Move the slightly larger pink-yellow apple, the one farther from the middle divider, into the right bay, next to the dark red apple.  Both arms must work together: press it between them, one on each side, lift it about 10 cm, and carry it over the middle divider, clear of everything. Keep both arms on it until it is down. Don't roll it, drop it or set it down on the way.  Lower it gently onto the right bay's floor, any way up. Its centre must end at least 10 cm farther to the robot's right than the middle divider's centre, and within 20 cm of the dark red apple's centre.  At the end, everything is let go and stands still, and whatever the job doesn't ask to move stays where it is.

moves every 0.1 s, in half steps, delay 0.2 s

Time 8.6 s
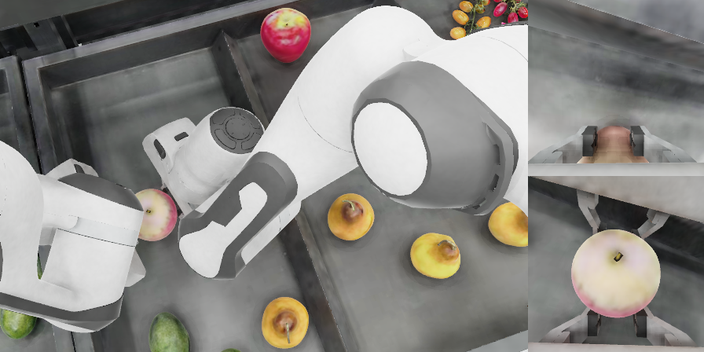C567 R459727336460591503447474581034e539596304 L441727323528594519451497587034e432582265

R507378464 L539378497494502498500
R505398464 L536396492494502498500
R505416464 L534414491492502498500
R498452464 L530448492494502498500
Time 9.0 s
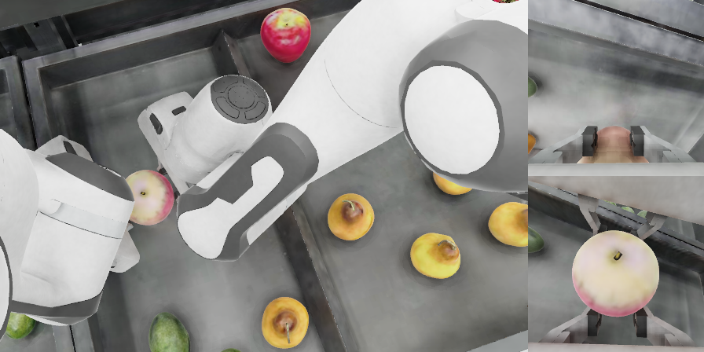C567 R460711337459591502448475581034e544584302 L442711324528594520451496587034e438569259

R493480469498502501500 L526474497495502496500
R487500473 L523494501
R484510476499502502500 L522502504495500496500
R484510478 L521504506
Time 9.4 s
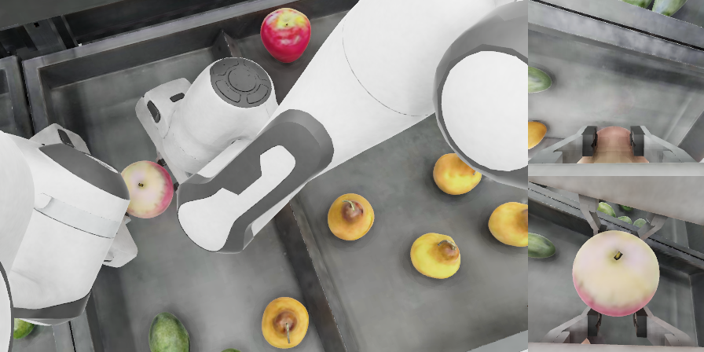C567 R461704336460591502447475581034e547578300 L443704324528594520451496587034e441563255

R484510478 L521502506
R483508480 L520502508
R483506480 L520500508
R483506480 L520500510
R482504482 L520498510
